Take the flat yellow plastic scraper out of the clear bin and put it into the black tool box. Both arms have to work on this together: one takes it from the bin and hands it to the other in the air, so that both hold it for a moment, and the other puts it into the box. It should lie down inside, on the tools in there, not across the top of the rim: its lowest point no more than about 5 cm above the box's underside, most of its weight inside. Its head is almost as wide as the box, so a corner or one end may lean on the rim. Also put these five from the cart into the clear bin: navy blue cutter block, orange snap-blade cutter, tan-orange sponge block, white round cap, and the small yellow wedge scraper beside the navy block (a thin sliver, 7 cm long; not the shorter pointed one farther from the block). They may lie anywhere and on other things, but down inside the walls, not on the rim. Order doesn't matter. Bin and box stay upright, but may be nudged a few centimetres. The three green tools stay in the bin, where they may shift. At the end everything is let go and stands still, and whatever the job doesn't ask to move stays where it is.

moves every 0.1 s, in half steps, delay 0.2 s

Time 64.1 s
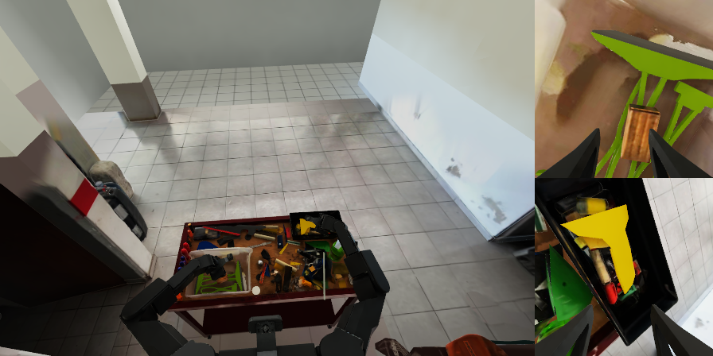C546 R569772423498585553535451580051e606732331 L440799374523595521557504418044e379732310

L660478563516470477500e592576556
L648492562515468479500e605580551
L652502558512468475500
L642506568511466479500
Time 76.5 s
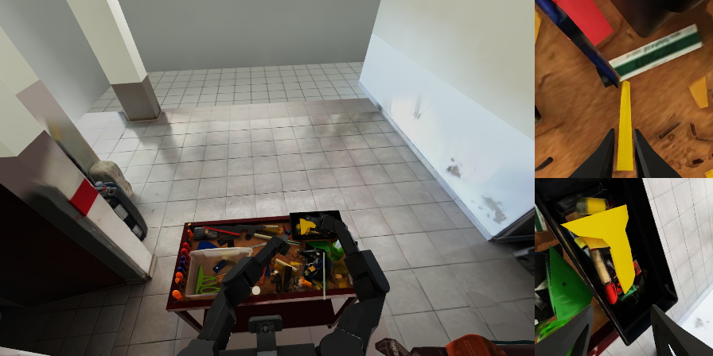C546 R569772423498585553535451580051e606732331 L519815408521594527580499440009e459746339

L496506498500500500491
L498504498500500500491
L496504498
L498504498
L500504498
L500504496
L498504498
L500504496
L500504496
L502504496
L500504498
L500504498
hold
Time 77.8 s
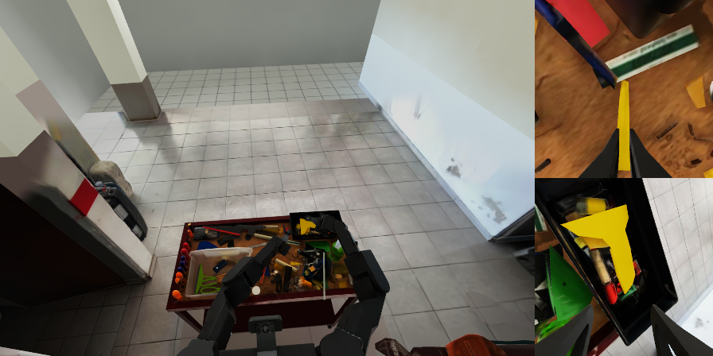C546 R569772423498585553535451580051e606732331 L519816408521594527580500439009e458747339

L498488498
L498472498
L478446497
L452422503
L406418496506504496491
L383424480506506494491
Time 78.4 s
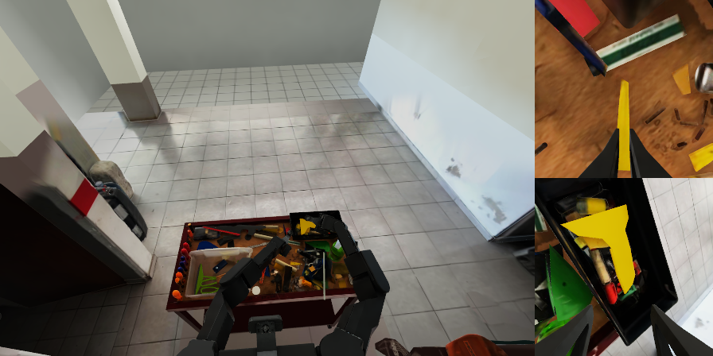C546 R569772423498585553535451580051e606732331 L516810405519595525579500439009e450749338

L372428471506504494491
L372428471506504494491
L384432470507506492491
L380442472506506494491
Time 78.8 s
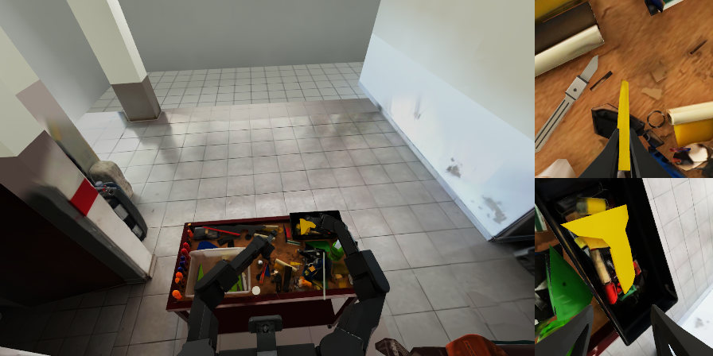C546 R569772423498585553535451580051e606732331 L490801398519595524578500437009e423751332

L370464467504504498491
L362476469
L370504469504502498491e398472437
L379528474504502498491e416476440
